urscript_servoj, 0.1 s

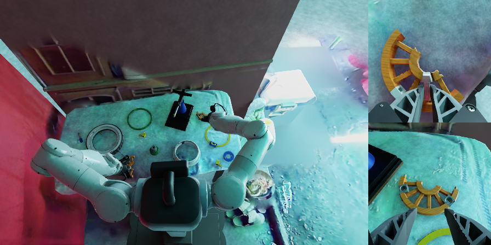R joints 6 -50 -48 -80 125 6 -19, 576 -248 79, 60 7 -80, 11 -99 0, 41. L joints -34 -36 94 -121 -84 8 9, 264 280 33, 19 -20 -96, -72 -69 0, 7. Camera -169 -33 1320, 50 -3 -86, -5 -100 0
servoj([0.0975, -0.8734, -0.8433, -1.3898, 2.1790, 0.1051, -0.3354]) # right
rq_move(127) # right
servoj([-0.5922, -0.6308, 1.6432, -2.1103, -1.4714, 0.1342, 0.1616]) # left
rq_move(233) # left

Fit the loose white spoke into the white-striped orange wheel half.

rq_move(130) # right
servoj([-0.5787, -0.6418, 1.6283, -2.1086, -1.4895, 0.1580, 0.1660]) # left
rq_move(255) # left
